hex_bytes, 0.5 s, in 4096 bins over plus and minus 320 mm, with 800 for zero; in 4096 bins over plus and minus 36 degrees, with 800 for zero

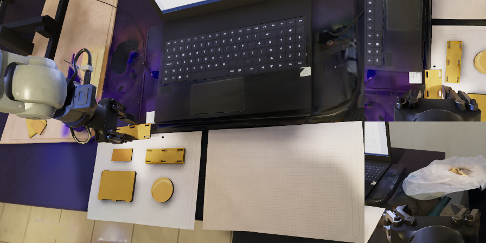R 157 539 122, -6 59 81, 100 -1 9, 89. L -476 650 263, 1 100 5, -7 5 -100, 35. Camera 716, -45 83 34, 88 48 0

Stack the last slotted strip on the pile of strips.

8008008008008008000008A48B88227917E087CBA2
